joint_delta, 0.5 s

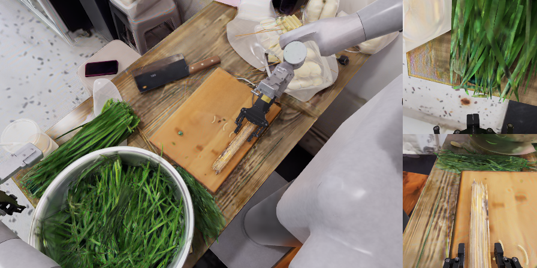R joints 46 61 -90 -101 36 -11 38, 257 -64 44, -11 86 -50, 99 13 0, 39. L joints -66 45 59 -37 22 -4 -69, 570 512 66, 28 4 -96, -95 -14 -29, 0. Camera 141 236 751, 27 -27 -92, -72 -69 0

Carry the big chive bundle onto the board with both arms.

R532533519442519542517487
